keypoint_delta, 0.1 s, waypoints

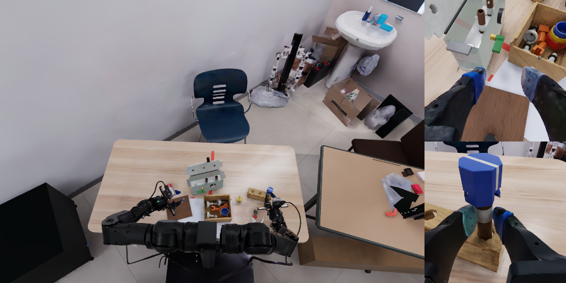R 320 1234 460, -11 16 98, 99 1 11, 16. L -151 1150 413, 76 46 46, 52 1 -86, 36. Camera 1321, 0 84 54, 100 -1 0

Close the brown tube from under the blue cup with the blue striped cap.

R501515499517501502485500498 L500499501497502503501502495
